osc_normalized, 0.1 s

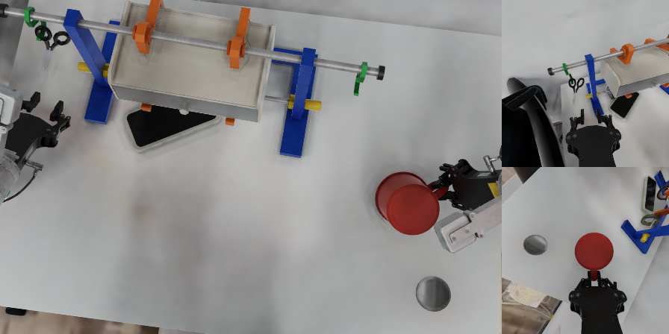R 397 -262 91, 10 46 -88, 74 56 38, 14. L 431 374 159, 86 -12 -49, -20 -97 -12, 31. Camera 129 14 1100, 25 3 -97, 13 -99 0

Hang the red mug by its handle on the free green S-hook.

[0.013, 0.055, 0.027, -0.021, -0.106, 0.126, 1.00, 0.000, 0.000, 0.000, 0.000, 0.000, 0.000, 0.11]
